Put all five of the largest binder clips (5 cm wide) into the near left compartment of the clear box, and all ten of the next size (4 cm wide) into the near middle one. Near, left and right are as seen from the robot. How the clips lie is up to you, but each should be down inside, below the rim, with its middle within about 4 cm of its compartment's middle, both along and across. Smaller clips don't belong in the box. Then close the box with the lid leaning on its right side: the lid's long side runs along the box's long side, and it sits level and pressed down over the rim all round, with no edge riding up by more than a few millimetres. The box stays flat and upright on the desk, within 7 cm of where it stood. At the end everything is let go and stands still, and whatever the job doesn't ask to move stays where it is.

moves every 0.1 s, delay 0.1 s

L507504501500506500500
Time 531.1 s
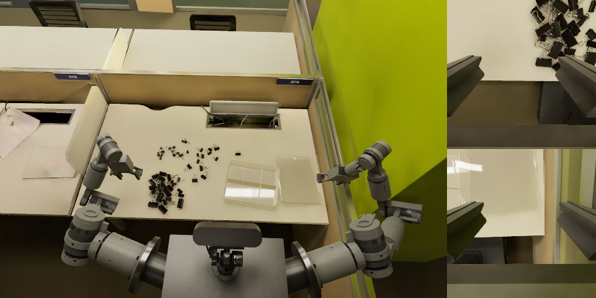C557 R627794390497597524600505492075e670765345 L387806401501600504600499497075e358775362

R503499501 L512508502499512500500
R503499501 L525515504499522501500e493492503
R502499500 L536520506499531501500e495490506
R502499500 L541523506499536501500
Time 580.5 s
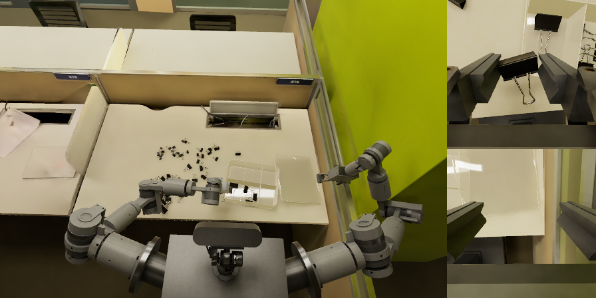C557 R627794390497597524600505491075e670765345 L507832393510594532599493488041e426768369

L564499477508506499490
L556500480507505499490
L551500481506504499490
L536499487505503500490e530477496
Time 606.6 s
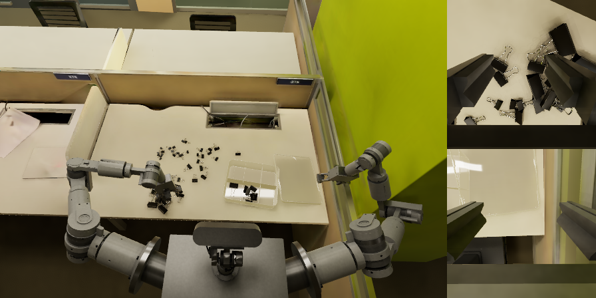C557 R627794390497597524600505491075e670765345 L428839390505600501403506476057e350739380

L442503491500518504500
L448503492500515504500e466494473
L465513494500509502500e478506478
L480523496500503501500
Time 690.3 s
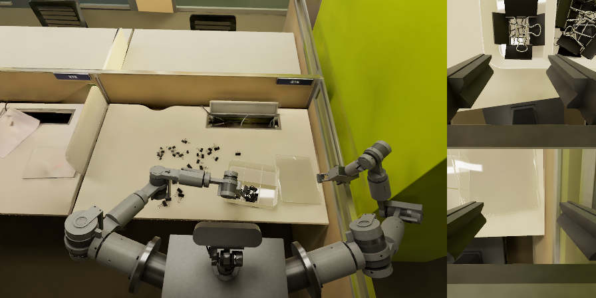C557 R627794390497597524600505491075e670765345 L514835391505599516598498481059e435750378

hold
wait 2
L504500502499494498500
L508499504498488496500
L516499509497478492491
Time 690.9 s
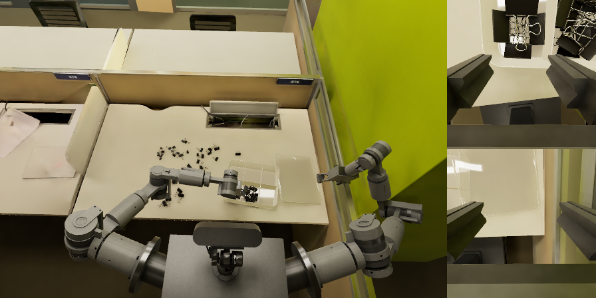C557 R627794390497597524600505491075e670765345 L515835392506599515599495490059e435750377

L523500513496469489491
L526500515495466488486
L528499516495464488493e509499496
L528499516494463488489e509498496
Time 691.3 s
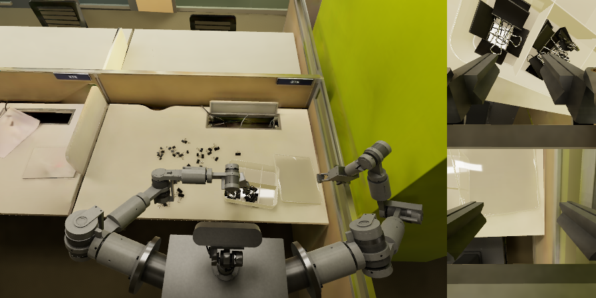C557 R627794390497597524600505491075e670765345 L527835398517598513588479543042e438752375

L528499517495464487493
L524500514496469489491
L521499511496473491495
L515499508497481493495
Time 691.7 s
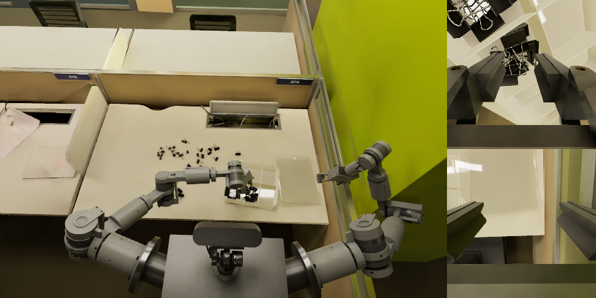C557 R627794390497597524600505491075e670765345 L537834403526595516552472581030e441752373

L510500505498489496500e502496501
L504500502499495498500e501494503
hold
hold
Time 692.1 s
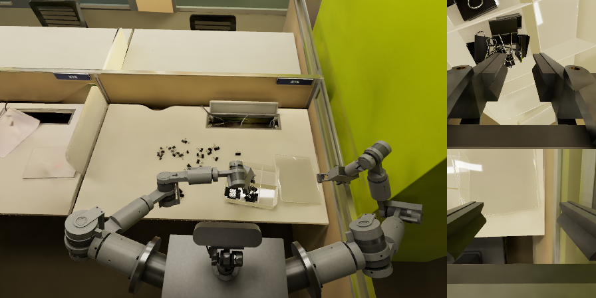C557 R627794390497597524600505491075e670765345 L540834404528594517542472586028e442752372

hold
hold
L501507501
L503513502
L504516503
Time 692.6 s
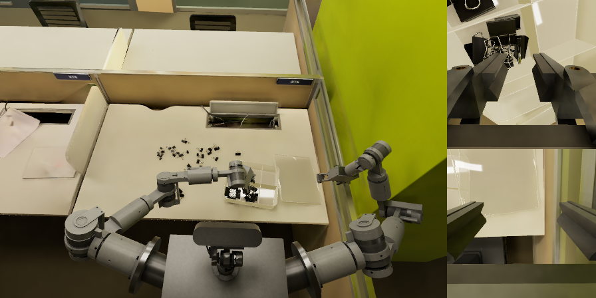C557 R627794390497597524600505491075e670765345 L541836406528594517542472586028e443752371

L505517503500501501500
L504515502
L503512502e504496499
L502506501501500499472e500494503
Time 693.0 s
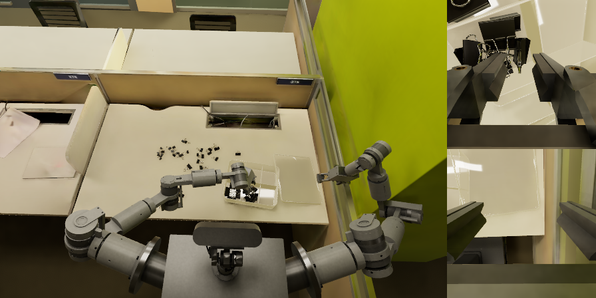C557 R627794390497597524600505491075e670765345 L543844406528595516544472586028e446752368

L499502501501500500472
L499500501500500500483
hold
hold
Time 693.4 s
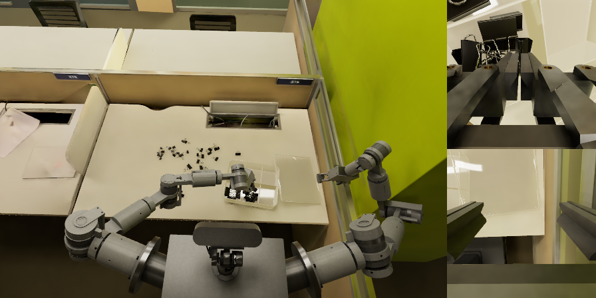C557 R627794390497597524600505491075e670765345 L543844406528594517543471586002e446751369

hold
L501491500
L502483500
L503482501
L502483501
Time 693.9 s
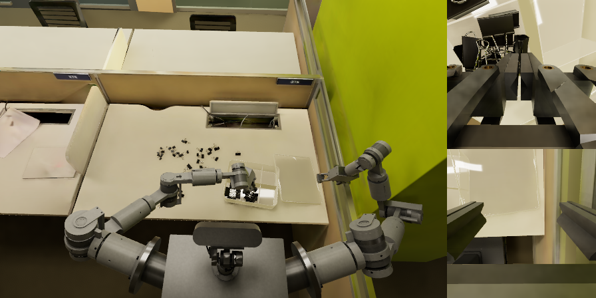C557 R627794390497597524600505491075e670765345 L543839406528594518543471585002e446749370

L501491500
Le500494503
Le500495503
hold
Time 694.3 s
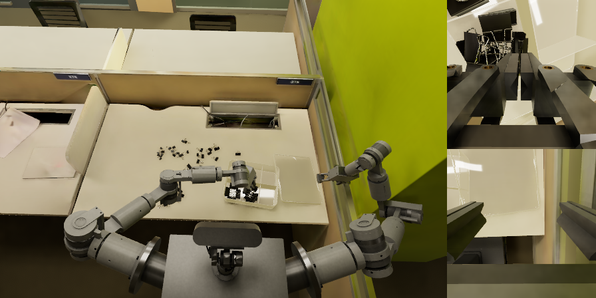C557 R627794390497597524600505491075e670765345 L543836406528594517543471586002e446747372

hold
hold
L500500500501507500498
L501499499502513500498
L501499499503518499498
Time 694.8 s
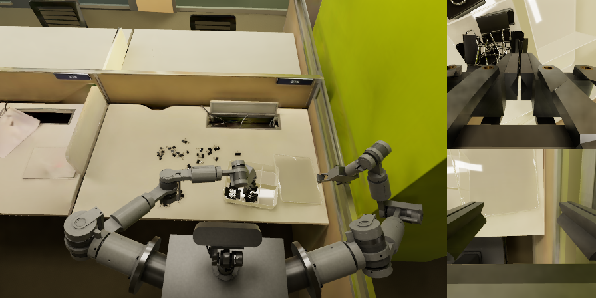C557 R627794390497597524600505491075e670765345 L544836406530594516552470580002e445747373

L501500499505523499498
L500500499505524500498
L501500498505523500498e492493508
L501500499504520499498e493493508
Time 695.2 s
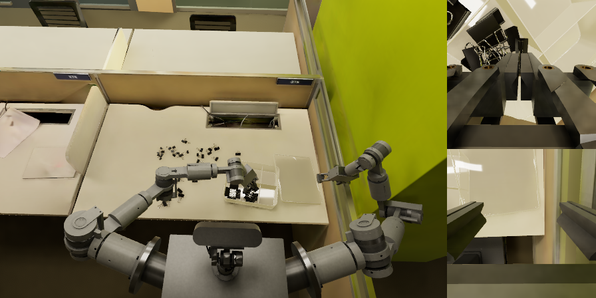C557 R627794390497597524600505491075e670765345 L544836405536593511576464554002e441747376

L500499500503519499498
L501499500504521500498
L501500500505523500498
L501500500505523499498
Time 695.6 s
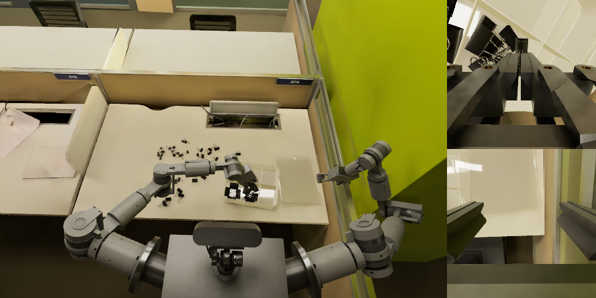C557 R627794390497597524600505491075e670765345 L544836405538592505590461522002e440745377

L501501500504523499498
L501501500504520500498
L501500500503517500498
L500506501500510498498
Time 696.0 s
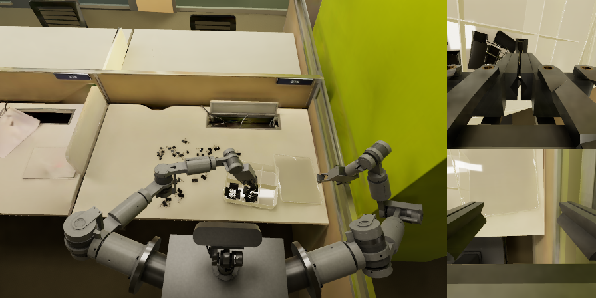C557 R627794390497597524600505491075e670765345 L544837406540592498591460489002e441745377

L501512501498502496498
L500514501497499494498
L498513501497499493498
L496510501497499490498
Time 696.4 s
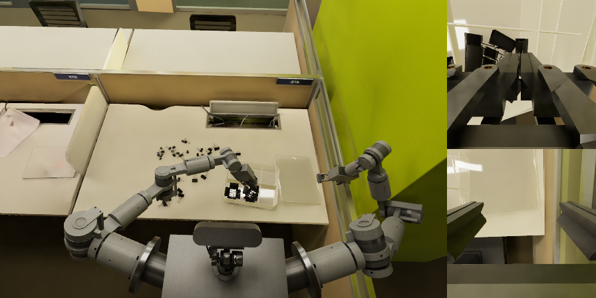C557 R627794390497597524600505491075e670765345 L544841406547588494588453490002e438749376

L495507501496499488498e467516508
L494506501496499487498e470516505
L493505503496499488498
L494505502496499489498
